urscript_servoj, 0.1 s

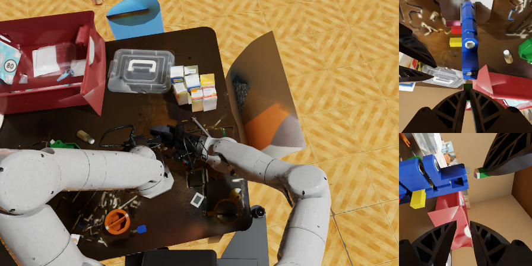R joints -23 -65 -22 -72 -11 -20 -33, 492 130 185, 32 95 0, 22 -7 97, 19. L joints -49 -74 61 -127 -4 36 -46, 439 189 242, 61 30 -73, -44 90 1, 11. Camera 69 -40 1194, 38 2 -92, 1 -100 -1
servoj([-0.3939, -1.1320, -0.3842, -1.2567, -0.1853, -0.3432, -0.5701]) # right
rq_move(201) # right
servoj([-0.8608, -1.2872, 1.0681, -2.2184, -0.0650, 0.6228, -0.7983]) # left
rq_move(223) # left

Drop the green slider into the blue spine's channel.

rq_move(202) # right
servoj([-0.8775, -1.2498, 1.0952, -2.2248, -0.0420, 0.5670, -0.7707]) # left
rq_move(232) # left
